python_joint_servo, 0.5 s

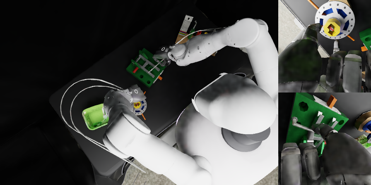R joints 108 -17 -55 86 -53 -15 -20, 482 -72 108, -8 9 -99, -100 -5 7, 3, tips -37 -90 189, -36 -100 190, -22 -78 94, -2 -80 88, 17 -86 79. L joints 133 -17 -87 99 -93 -41 30, 355 192 173, -4 17 -99, 23 -96 -17, 51, tips -57 67 193, -56 129 193, -27 82 91, -7 83 86, 12 89 76. Camera 222 258 1208, 16 -11 -98, -59 -81 -1
right.servo_j([1.889, -0.293, -0.962, 1.503, -0.921, -0.259, -0.356])
right.gripper.move(0.003)
right.move_thumb(-0.037, -0.090, 0.189)
right.move_index(-0.036, -0.100, 0.190)
right.move_middle(-0.022, -0.078, 0.094)
right.move_ring(-0.002, -0.080, 0.088)
right.move_little(0.017, -0.086, 0.079)
left.servo_j([2.316, -0.294, -1.511, 1.730, -1.630, -0.708, 0.523])
left.gripper.move(0.051)
left.move_thumb(-0.057, 0.067, 0.193)
left.move_index(-0.056, 0.129, 0.193)
left.move_middle(-0.027, 0.082, 0.091)
left.move_ring(-0.007, 0.083, 0.086)
left.move_little(0.012, 0.089, 0.076)

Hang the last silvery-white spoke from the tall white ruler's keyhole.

right.servo_j([1.924, -0.306, -0.960, 1.532, -0.909, -0.245, -0.362])
right.gripper.move(0.000)
left.gripper.move(0.054)
